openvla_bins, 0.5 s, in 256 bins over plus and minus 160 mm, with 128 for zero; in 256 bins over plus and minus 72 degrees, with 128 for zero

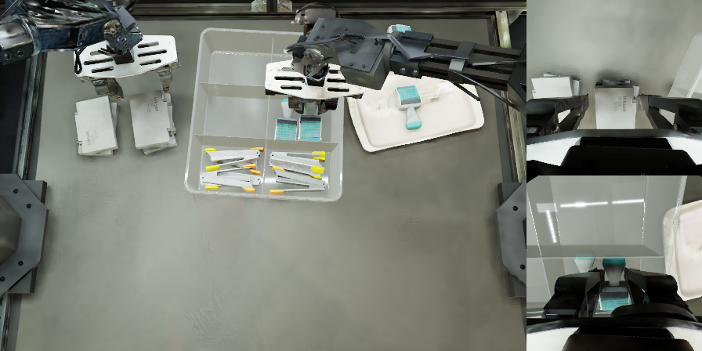R 81 -115 869, 4 25 97, 100 5 -6, 23. L -204 -143 853, 2 24 97, 98 -18 3, 64. Camera 850, -1 -26 -97

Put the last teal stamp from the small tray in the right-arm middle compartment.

128 129 128 128 129 128 147 128 128 128 128 128 128 255
